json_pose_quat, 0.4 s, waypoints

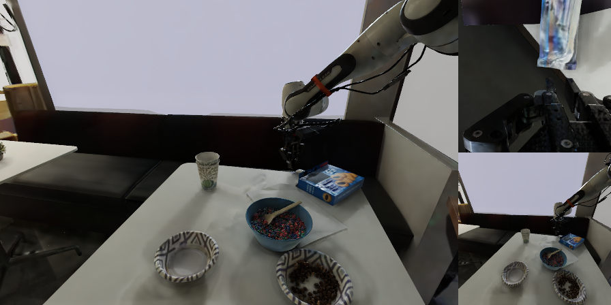R 600 -338 29, -10 3 -99, 35 94 0, 18. Camera 320 531 466, 53 -75 -39, -82 -57 -2
{"arm": {"position": [0.600, -0.338, 0.029], "rotation": [0.052, -0.180, -0.982, -0.008], "gripper": 0.018}}

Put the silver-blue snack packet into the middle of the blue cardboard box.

{"arm": {"position": [0.574, -0.329, 0.017], "rotation": [0.054, -0.169, -0.984, -0.009], "gripper": 0.016}}
